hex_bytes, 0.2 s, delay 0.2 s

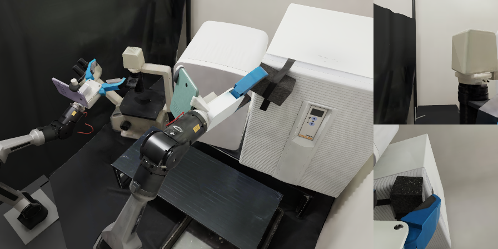R 166 434 538, 68 -2 74, 16 -97 -18, 88. L -297 663 928, 55 -36 76, 81 1 -58, 135. Camera 1034, 0 73 68, 100 0 0

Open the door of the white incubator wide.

80A7FD81B7FF7FC8066C9800800800800800800000
